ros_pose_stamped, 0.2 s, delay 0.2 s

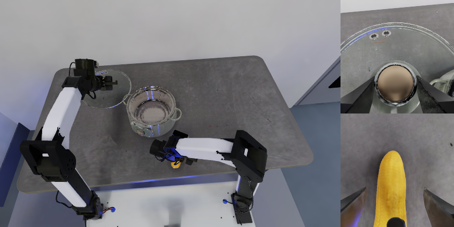R 212 -71 48, 38 -24 -89, -49 -87 2, 68. L 495 259 236, 69 -6 -72, -9 -100 0, 46. Camera -100 -6 869, 54 -3 -84, -7 -100 -1
right_pose: {position: {x: 0.2121, y: -0.0708, z: 0.0477}, orientation: {x: 0.941, y: -0.245, z: 0.222, w: 0.071}}
right_gripper: {position: 0.0678}
left_pose: {position: {x: 0.4953, y: 0.2585, z: 0.2361}, orientation: {x: 0.927, y: -0.041, z: 0.374, w: 0.014}}
left_gripper: {position: 0.0456}

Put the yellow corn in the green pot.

right_pose: {position: {x: 0.2231, y: -0.0723, z: 0.0261}, orientation: {x: 0.941, y: -0.243, z: 0.225, w: 0.066}}
right_gripper: {position: 0.0177}
left_pose: {position: {x: 0.4954, y: 0.2585, z: 0.2364}, orientation: {x: 0.927, y: -0.040, z: 0.374, w: 0.013}}
left_gripper: {position: 0.0003}
